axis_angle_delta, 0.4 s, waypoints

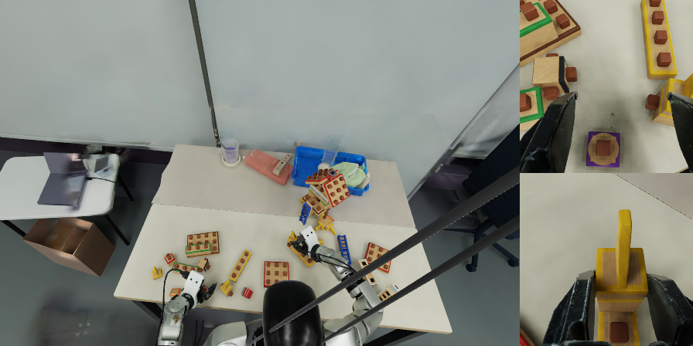R 376 -83 66, 63 55 -55, 65 -76 -2, 31. L 202 238 89, 74 -37 -56, -44 -90 2, 56. Camera -103 78 1016, 66 -1 -75, 2 -100 3

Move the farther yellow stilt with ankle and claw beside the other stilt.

right position: 0.0 0.0 0.0; gripper: 0.0
left position: -2.9 -2.3 -1.0; rotation: -0.09 -0.23 -0.97 9.0; gripper: 5.5
